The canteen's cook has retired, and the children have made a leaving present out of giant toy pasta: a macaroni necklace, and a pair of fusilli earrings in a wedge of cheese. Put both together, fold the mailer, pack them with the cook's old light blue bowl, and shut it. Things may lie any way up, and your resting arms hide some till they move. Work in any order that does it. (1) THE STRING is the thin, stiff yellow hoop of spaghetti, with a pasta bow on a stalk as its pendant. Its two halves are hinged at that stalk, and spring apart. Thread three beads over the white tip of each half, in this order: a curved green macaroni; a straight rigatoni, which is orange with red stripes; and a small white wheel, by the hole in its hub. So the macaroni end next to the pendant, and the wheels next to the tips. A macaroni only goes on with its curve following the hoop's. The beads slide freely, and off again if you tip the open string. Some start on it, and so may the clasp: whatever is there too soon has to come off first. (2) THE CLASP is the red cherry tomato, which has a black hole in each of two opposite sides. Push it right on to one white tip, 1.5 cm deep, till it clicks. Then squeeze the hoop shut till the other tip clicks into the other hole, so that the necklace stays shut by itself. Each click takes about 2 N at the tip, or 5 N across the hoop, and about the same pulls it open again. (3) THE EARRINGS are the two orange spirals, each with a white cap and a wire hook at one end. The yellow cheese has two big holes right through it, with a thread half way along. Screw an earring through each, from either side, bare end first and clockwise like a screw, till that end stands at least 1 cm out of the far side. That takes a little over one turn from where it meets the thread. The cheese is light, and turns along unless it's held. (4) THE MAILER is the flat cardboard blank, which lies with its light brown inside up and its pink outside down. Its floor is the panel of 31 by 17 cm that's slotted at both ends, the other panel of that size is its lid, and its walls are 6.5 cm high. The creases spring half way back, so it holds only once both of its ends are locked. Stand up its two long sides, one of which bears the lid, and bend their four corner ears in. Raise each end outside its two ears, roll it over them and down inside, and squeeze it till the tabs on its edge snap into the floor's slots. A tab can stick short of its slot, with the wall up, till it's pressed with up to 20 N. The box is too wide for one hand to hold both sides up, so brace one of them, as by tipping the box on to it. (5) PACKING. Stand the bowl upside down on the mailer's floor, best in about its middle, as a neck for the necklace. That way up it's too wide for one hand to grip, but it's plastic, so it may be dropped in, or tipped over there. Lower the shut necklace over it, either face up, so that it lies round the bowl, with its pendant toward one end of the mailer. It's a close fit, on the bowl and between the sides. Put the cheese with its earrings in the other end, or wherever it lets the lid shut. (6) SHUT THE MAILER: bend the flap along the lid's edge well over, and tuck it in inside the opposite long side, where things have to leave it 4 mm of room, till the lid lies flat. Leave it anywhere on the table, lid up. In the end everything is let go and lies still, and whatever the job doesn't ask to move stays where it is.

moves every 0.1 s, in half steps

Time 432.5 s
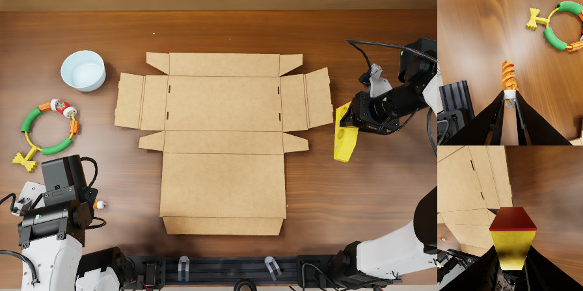C572 R575668315469595502594531485032 L418676271456588516527496596017

R411462483517460520490 L577462537517526469490
R422466484514466517490 L566464535516520473490
R418464483517464518490 L571462536518522471490
R411466481517462520490 L578460532517524467490
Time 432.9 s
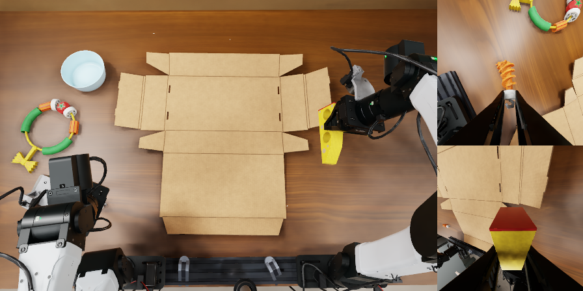C572 R566666314462593501593538498032 L426673273468592523536490593017

R421468482515466519490 L567462531516520471490
R418470483517464520490 L574460531515522469490
R413472480518460522490 L583458529513526468490
R421472482515466519490 L572462525513522470490
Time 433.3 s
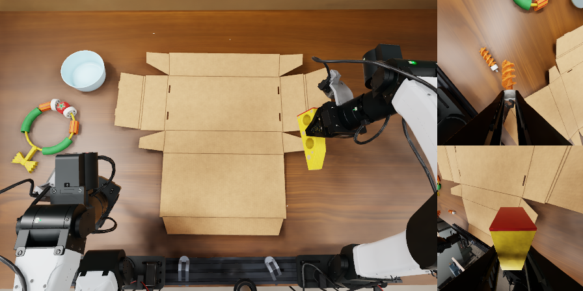C572 R552665310453588496587547516032 L438669276486594530547480586017

R418472485517464520490 L577460526513522468490
R413474482520462522490 L584458525512526466490
R423474482517466520490 L574458523511522470490
R421476478518466522490 L577458520510522467490
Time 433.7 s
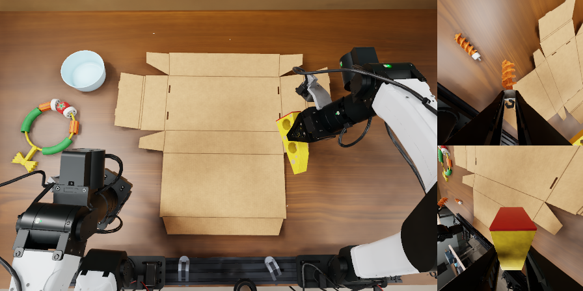C572 R542665308447584492579553531032 L448666279502594534554470579017

R415478480518462524490 L585456520510526465490
R423478480515466521490 L577460518509524469490
R421484478516466523490 L581458521508524467490
R414496478514464523490 L588454522510526465490
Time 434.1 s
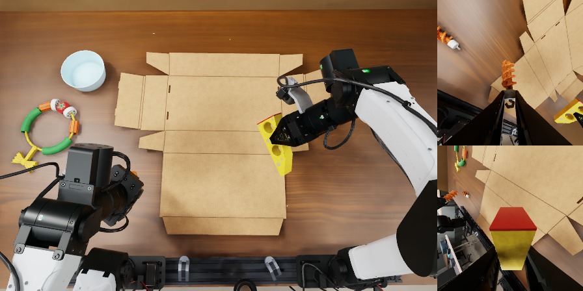C572 R531664306441580489568556546032 L458663281518592535559462571017

R424496475511466520490 L577456520508524467490
R423506474510466522490 L579454518508524467490
R420518474510464522490 L587452518510528465490
R425518473505466521490 L580452517508526467490
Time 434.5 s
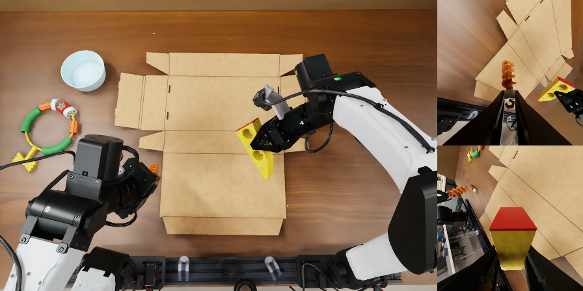C572 R520667303437576484555559559032 L469659283534588534561452563017

R451506477502476516490 L586450514508528465490
R474494486503486512490 L595446516509532463490
R481490490504490509490 L579450511506526468490
R483492490504492507490 L580450509506528466490
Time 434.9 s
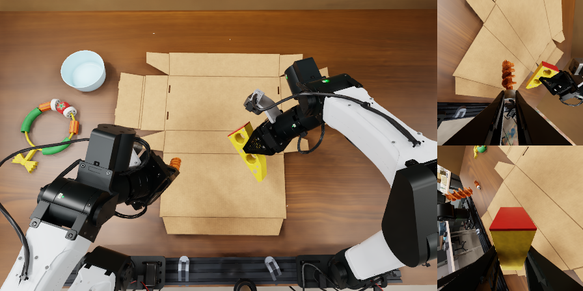C572 R517669302435574481550560562032 L479656285549582530562443554017

R485492489501492506490 L589446511507532463490
R485490489501492506490 L578448508506528468490
R488490493501494506490 L577448504504528468490
R491492498 L577448504506528468490
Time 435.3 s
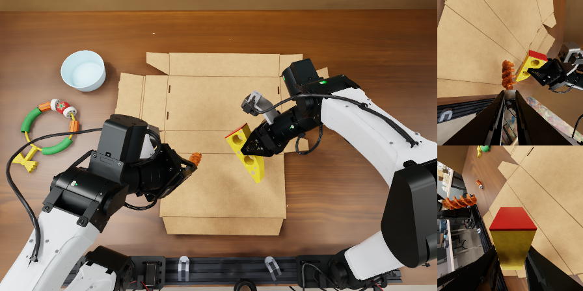C572 R516668301434572480547561564032 L489653287562574525560434546017

R496494499 L578448506506528468490
R498496500 L558454500504522474490
L548464505503516479490
L544472512504512483490
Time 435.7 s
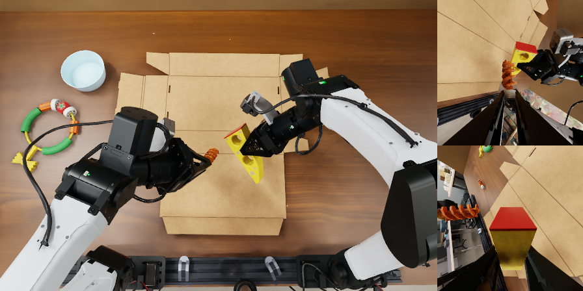C572 R515668301433572479546561564032 L496651289570568521558428540017

L540478513502510485490
L535482510501510487490
L532480506501508489490
L531480507501508489490
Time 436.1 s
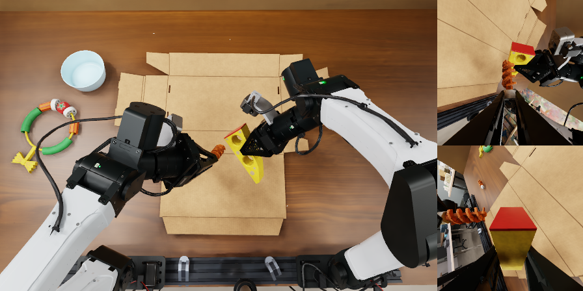C572 R515668301433572479546561564032 L499653291572567519557427538017

L531480507503508489490
L529480509503508489490
L528480504501508489490
L523480501500508490490
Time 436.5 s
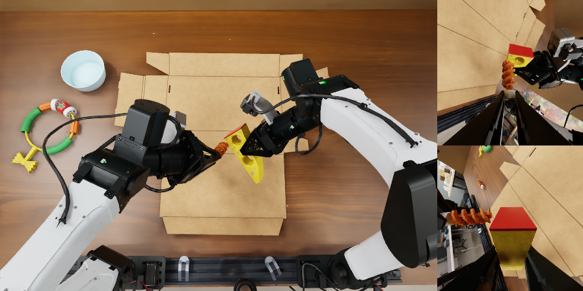C572 R515668301433572479546561564032 L501653293573566519556426538017

L522476499502506491490
L520474499502506491490
L518474500502506491490
L518474500502506491490
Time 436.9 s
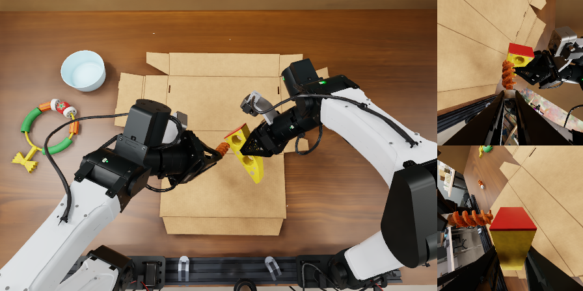C572 R515668301433572479546561564032 L501654293573566518556427538017

L518474500502506491490
L516476500502504491490
L510482500502504493490
L506490499
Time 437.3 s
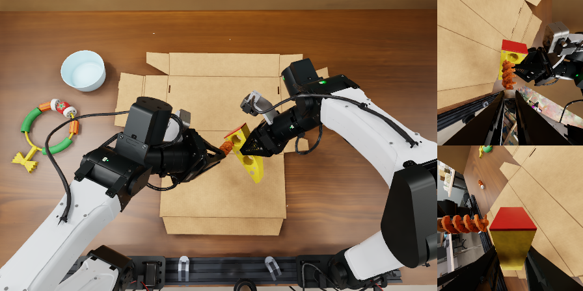C572 R515668301433572479546561564032 L503651293576563517555424536017

L502494500
hold
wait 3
L501504506502502501490
L505506511504504501490
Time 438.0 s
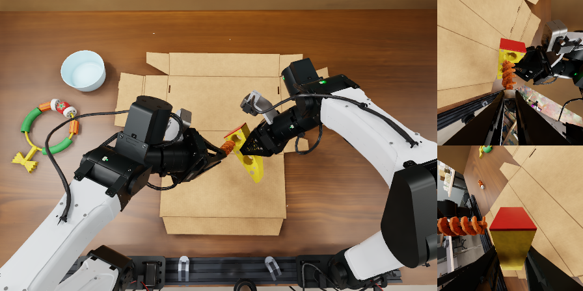C572 R515668301433572479546561564032 L504650293576562517554424536017

L506508515506508501490
L505508511506508499490
L502504508506506499490
L497502505504504499490
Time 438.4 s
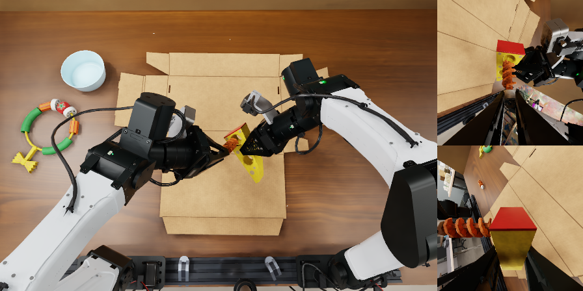C572 R515668301433572479546561564032 L505651294577561515555423532017

L497502505
L497502505
L495502505
L497500503
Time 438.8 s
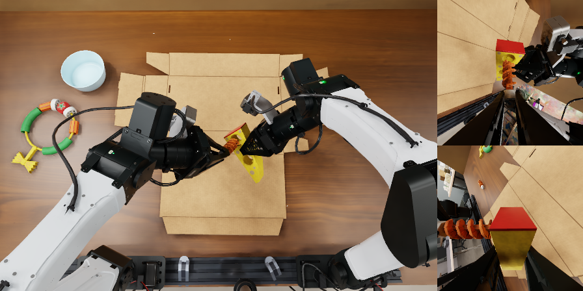C572 R515668301433572479546561564032 L505651294578561515555423531017

L497500503
hold
hold
hold
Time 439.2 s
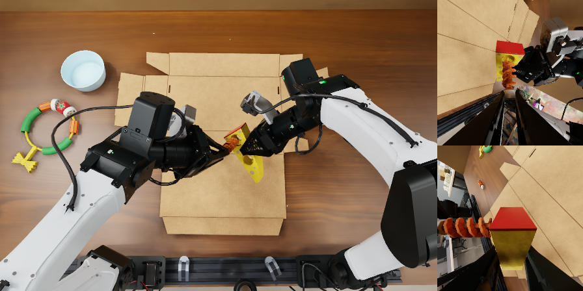C572 R515668301433572479546561564032 L505651294578561515555422531017

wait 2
L504506499
L510510498500502502490
L509510496
L508514498
L508514500501502504490
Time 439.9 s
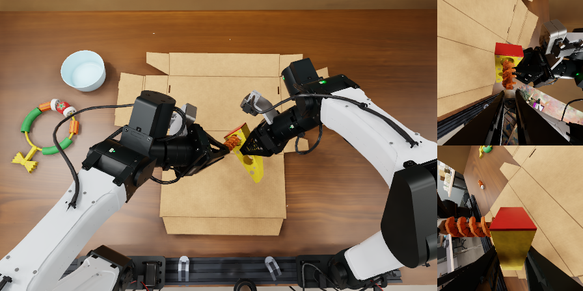C572 R515668301433572479546561564032 L505651295578561515555422530017

L510518500501502506490
L511518501503502505490
L509512502505500505490
L504512499
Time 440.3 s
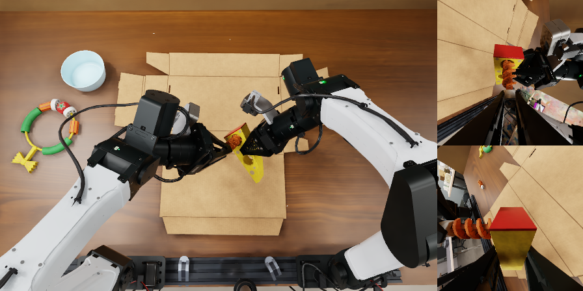C572 R515668301433572479546561564032 L506653296578561515556422529017

L503512495
L501510496
L501512496
L501510496
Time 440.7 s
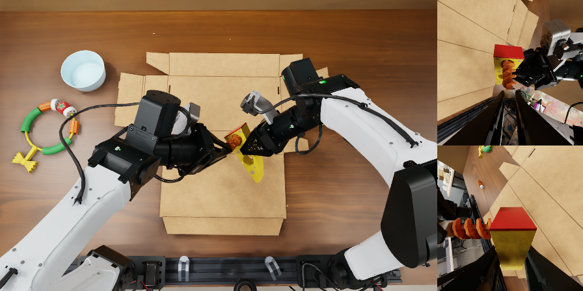C572 R515668301434572480546561565032 L507653296577562516556422528017

L501510496
L501508496
R498496499 L499508496
R496496499 L499508494
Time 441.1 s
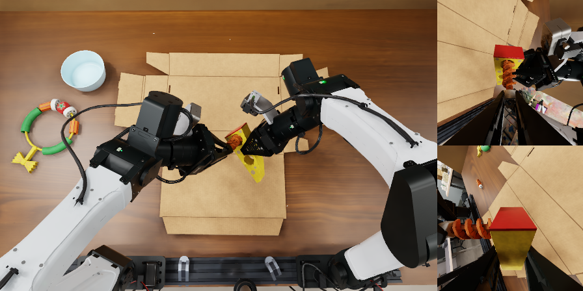C572 R516668302434573480547560565032 L507653296576562517557423528017

R496496499 L499506494
R496496499 L499504496
hold
hold
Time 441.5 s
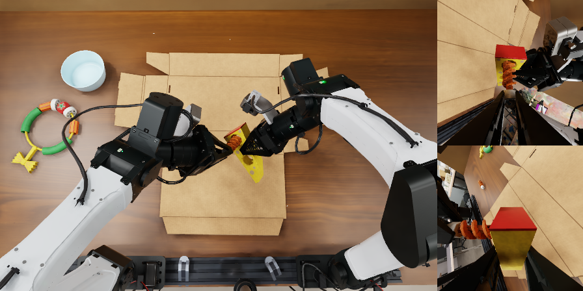C572 R515668301433571479546561564032 L507654296576563516557423528017

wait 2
L500504502
L504506507
L507510513
L508512515
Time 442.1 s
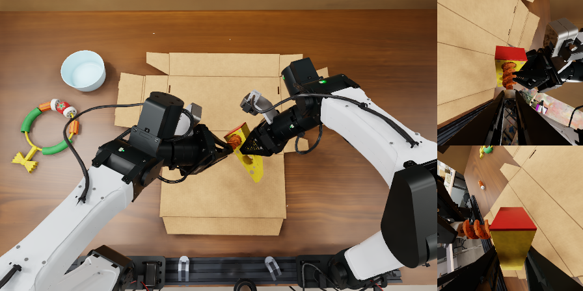C572 R515668302433572480546561565032 L507655297576562517557423527017

L507512511496500499490
L507510513
L508510515
L507508513
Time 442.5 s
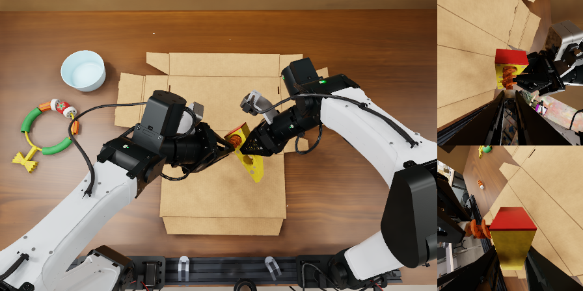C572 R515668302434572480546561565032 L508656298577562516557423528017

L504506509
L502502510
L502502510
L502502510
L502502510
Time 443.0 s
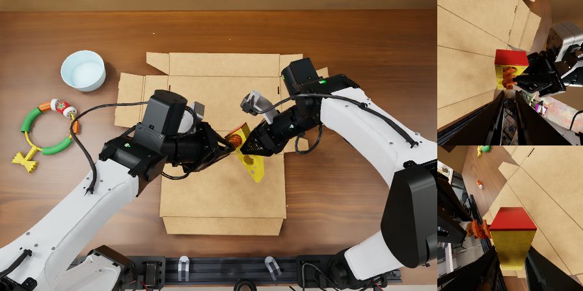C572 R515668302434573480547560565032 L508657299577562516557423528017

L502500508
L499500504
L499498504
hold
hold
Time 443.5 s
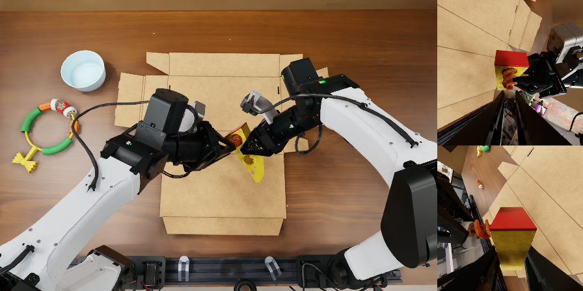C572 R515668302434573480547560564032 L509657299577562515557423528017

hold
hold
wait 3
L500498500502500500514
L500496500502500500506
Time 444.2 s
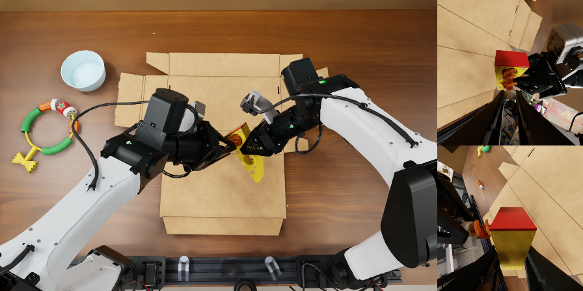C572 R515667301433571479546562564032 L509657299577563515557423529023

L500496498500500500516
R509508502502500493490 L500494498502500500510
R511512503503502489490 L498494499509488504506
R511512503503502489490 L496492501514476507500
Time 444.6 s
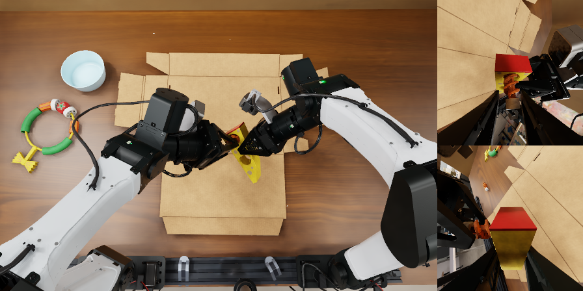C572 R514666301431569479543563564032 L509656300576562518556423529035

R513512501501502489490 L493494498519468512500
R511512501500502492490 L487504491518462516500
R506510501501500494490 L483512496519458518500
R504506501 L479512499519454518500
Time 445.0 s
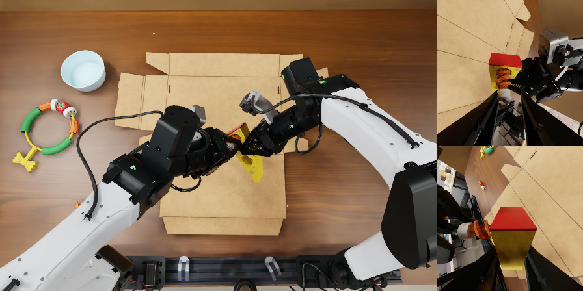C572 R515667301433571480545561565032 L510654299570563533556422528035

R504504499 L476512504519452518500
L473510507521452519500
L471508507523452519500
L469506508525450519500
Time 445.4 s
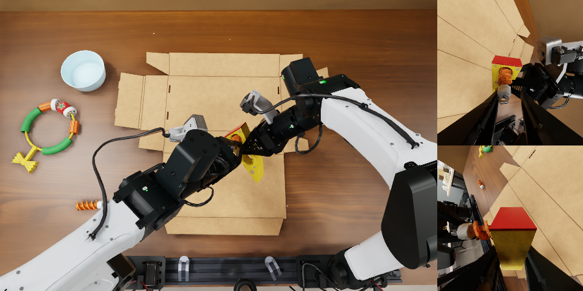C572 R515667302434572480546560565032 L511655298556564553557424531035

L467504510518462514500
L466504511513472509500
L471504507507482504500
L479506499505490503500
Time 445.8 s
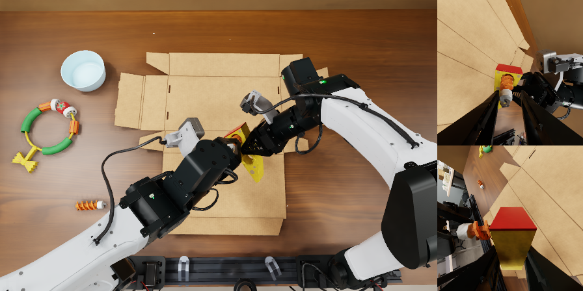C572 R515667302434572480546560565032 L508655300547563562556425534035

L484506494505494503500
L486508493505496503500
L490504494
L495500497
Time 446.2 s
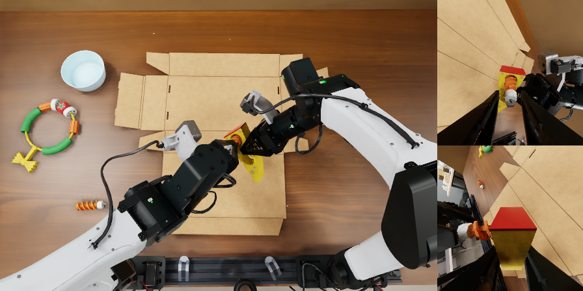C572 R515667301434572480546560565032 L507655300544562564556425534035

hold
hold
hold
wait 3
L505504503
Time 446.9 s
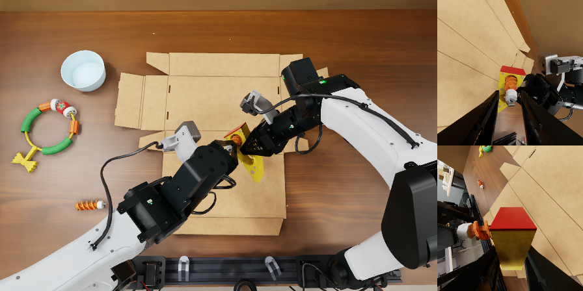C572 R515667301434572480546560565032 L507655299544562565557425534035

L507506504
L505508503499502502474
L502512501499504506474
L502512501499504506488
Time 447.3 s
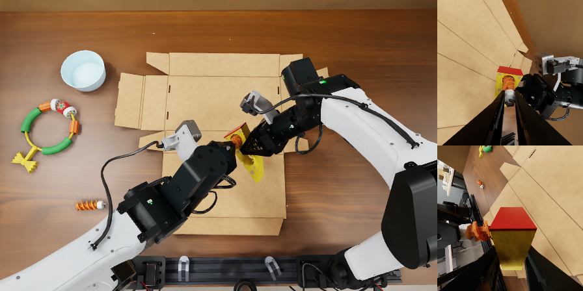C572 R515667301434572480546560565032 L507654300545560566555423533017

L502512501499504506492
R498500499 L502512500520532538492
R497498497 L502514500541560568492
R497498497 L502512501558582593490
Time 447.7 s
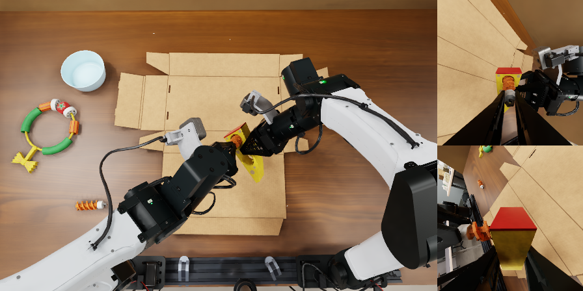C572 R515667301434572480546560565032 L508654300545560566571431514017

R497496495 L500512500567594605490
R495496495 L499510502570598610490
R494494493 L499510502573600614490
R494494493 L499510502576602615490
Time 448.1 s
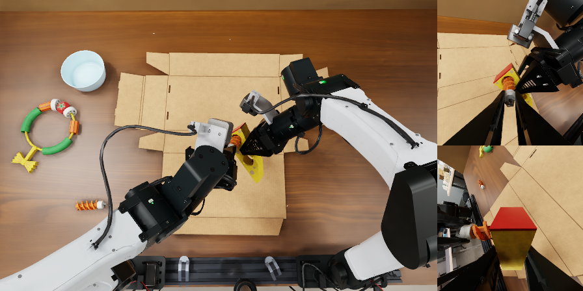C572 R515667301434572480546561565032 L508655299545561565589471465017

R494494493 L497508503576602615490
R494492491 L497508503578602617490
R494492491 L497508503578604617490
R496490491 L497508503578602617490
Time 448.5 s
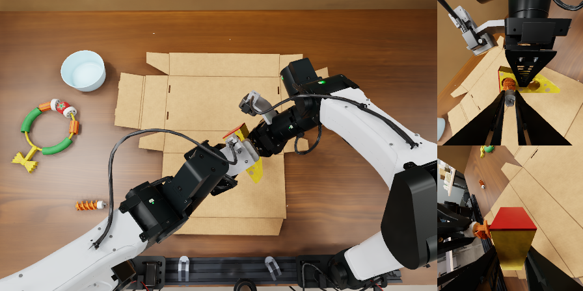C572 R515667301433572479545561565032 L509656298545561565559534427017

R496490491 L497506505578602615490
R495490489 L497504505578602615490
R495490489 L497506505578602617490
R495492489 L497504505578602615490
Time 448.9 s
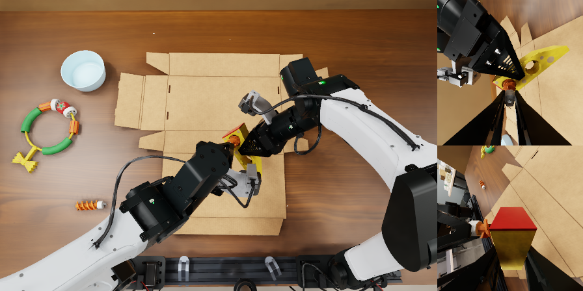C572 R514666301433572479545561565032 L508657298546561565482578440017

R495492487 L497504505578602615490
R495492489 L497502505556574585490
R495494489 L499502504536546553490
R497496488 L499502504517522527490
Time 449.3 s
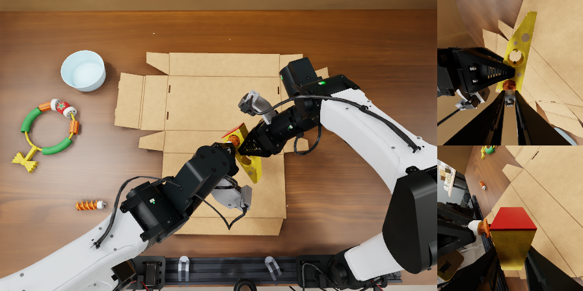C572 R514666301433572480546561565032 L507658298545561565436573476017

R497496488 L499502504508510515490
R498498490 L499502504504504507490
R496498493 L499500504
R496498493 L499500504
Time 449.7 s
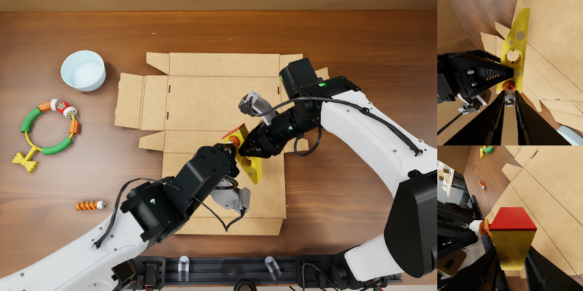C572 R514666300434572480547560565032 L507658298545561565432571481017

R497498495 L499500504
R497496495 L499498504
R497496495 L499498504
R497496495 L499496504
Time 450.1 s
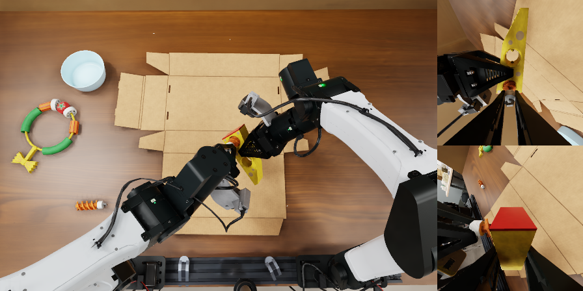C572 R514666300435573480547560565032 L507658298545562564432570481017

R495494497 L497496505500500502524
R495494497 L498496507503500503524
R498496500 L501494504481472472515
R506502509 L504492501460444438500
